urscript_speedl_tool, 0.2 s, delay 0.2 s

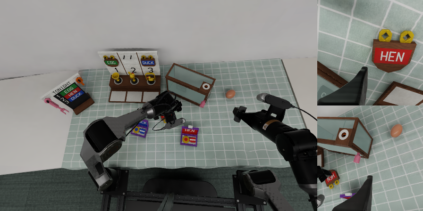R 266 601 213, -9 78 61, 92 30 -24, 87. L -35 776 300, -6 98 20, -94 2 -33, 86. Camera 850, -9 91 40, 100 9 0

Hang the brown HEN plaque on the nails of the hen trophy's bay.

speedl(in_tool([0.000, 0.000, 0.000, 0.00, 0.00, 0.00]), a=5) # right
rq_move(30) # right
speedl(in_tool([0.000, 0.003, 0.002, 0.00, 0.00, 0.00]), a=5) # left
rq_move(35) # left
